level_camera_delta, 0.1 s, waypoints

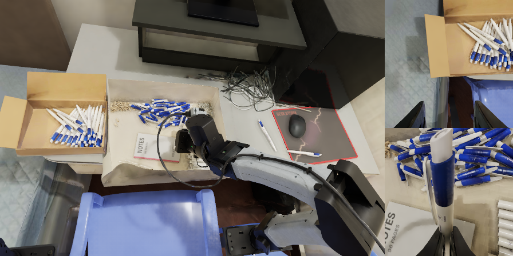R 76 645 325, -38 70 60, 93 31 21, 9. L -396 426 240, -1 90 44, 100 -2 7, 42. Camera 715, 16 87 47, 98 -18 0

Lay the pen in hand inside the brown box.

R480470500521477487491 L530510510497503492499
